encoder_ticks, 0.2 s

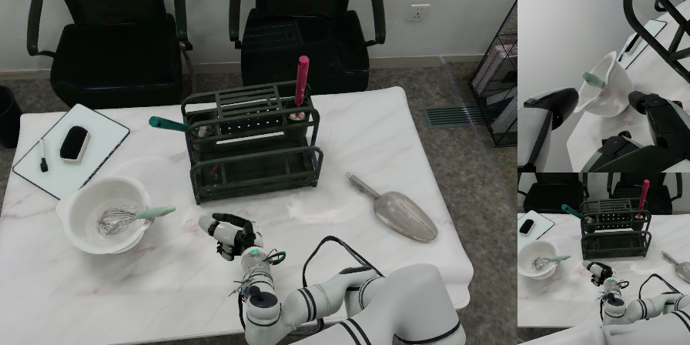R joints 25 -86 -168 108 -26 -111 -173, 433 -96 161, 100 6 -6, -1 -61 -79, 52, tips 35 54 160, 33 131 170, 8 89 98, -11 88 90, -30 88 85. Camera 135 215 1081, 25 -45 -86, -88 -48 0
2329,1072,134,3281,1752,781,77,52,35,54,160,33,131,170,8,89,98,-11,88,90,-30,88,85

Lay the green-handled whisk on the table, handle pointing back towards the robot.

2414,925,161,3163,1771,703,-102,48,35,54,160,33,132,170,8,89,98,-11,88,90,-30,88,85
